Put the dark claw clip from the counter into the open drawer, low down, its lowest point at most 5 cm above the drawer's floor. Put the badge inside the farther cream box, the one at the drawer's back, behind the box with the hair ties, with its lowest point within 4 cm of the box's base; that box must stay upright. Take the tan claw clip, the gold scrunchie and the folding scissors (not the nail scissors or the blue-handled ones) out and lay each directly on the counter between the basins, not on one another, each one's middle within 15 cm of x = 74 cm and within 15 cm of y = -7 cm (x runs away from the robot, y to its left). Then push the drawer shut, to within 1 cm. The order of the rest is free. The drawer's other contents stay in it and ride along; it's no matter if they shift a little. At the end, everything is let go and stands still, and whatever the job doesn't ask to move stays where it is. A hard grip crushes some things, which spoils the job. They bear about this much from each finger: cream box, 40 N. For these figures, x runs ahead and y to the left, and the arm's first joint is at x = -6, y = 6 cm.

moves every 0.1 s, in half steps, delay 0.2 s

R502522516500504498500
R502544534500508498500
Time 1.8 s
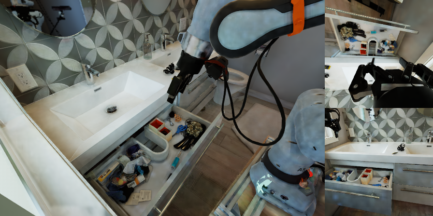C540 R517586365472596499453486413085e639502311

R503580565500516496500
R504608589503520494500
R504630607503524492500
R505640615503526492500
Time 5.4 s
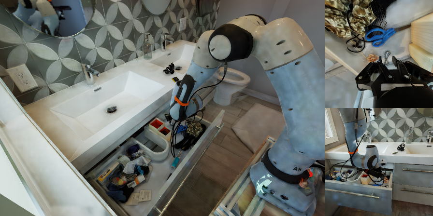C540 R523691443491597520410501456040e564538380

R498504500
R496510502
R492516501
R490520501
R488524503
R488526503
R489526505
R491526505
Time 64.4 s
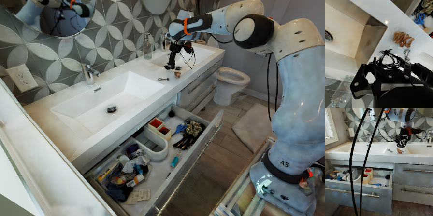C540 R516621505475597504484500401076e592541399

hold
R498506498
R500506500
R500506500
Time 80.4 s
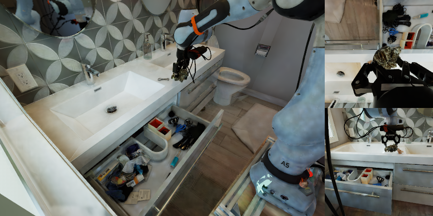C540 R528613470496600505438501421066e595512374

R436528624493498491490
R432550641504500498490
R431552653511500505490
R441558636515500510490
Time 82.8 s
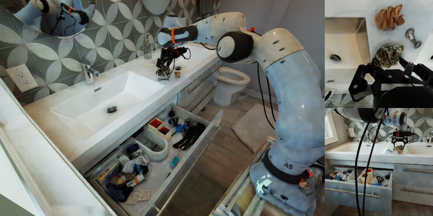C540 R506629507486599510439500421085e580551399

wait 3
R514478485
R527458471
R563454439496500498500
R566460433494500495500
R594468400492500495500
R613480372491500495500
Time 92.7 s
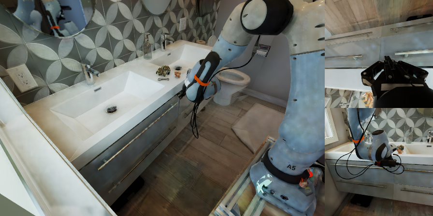C540 R538655462475588541425509435011e588517377

R568440427500500500540
R540464446500500500540
R518484464498498500540
R507498475498498500540
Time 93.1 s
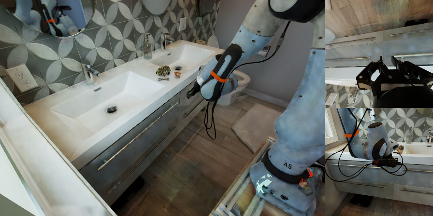C540 R550645454475587542424510435044e598508370

R506504483498500500533
R508504487498500500525
R507502491498500500517
R505500494500500500509
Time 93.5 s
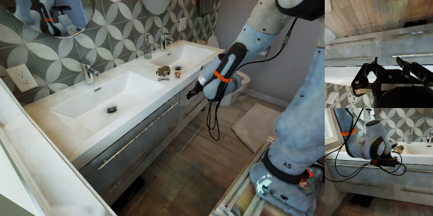C540 R551645451475588541425509435080e599507368

R504498496
R500498498
hold
hold
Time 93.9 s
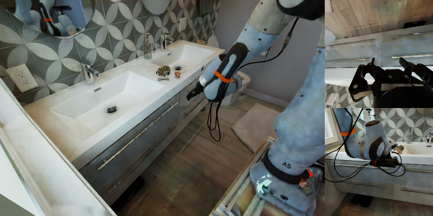C540 R551645450475588541425509435085e599506367

hold
hold
hold
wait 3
R502500504
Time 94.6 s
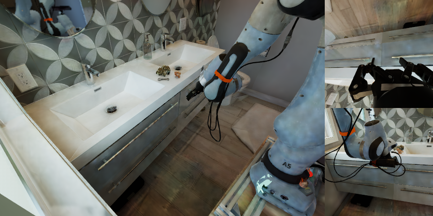C540 R551645450475588541425509434085e599506367

R504500504
hold
hold
hold
hold
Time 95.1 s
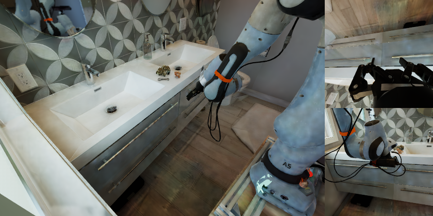C540 R551645451475588541425509434085e599506367

hold
hold
hold
hold
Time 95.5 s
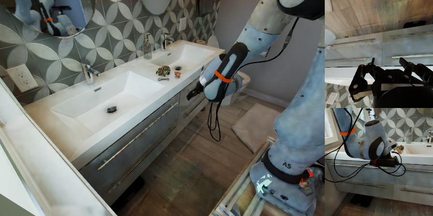C540 R551645451475588541425509435085e599506367

done
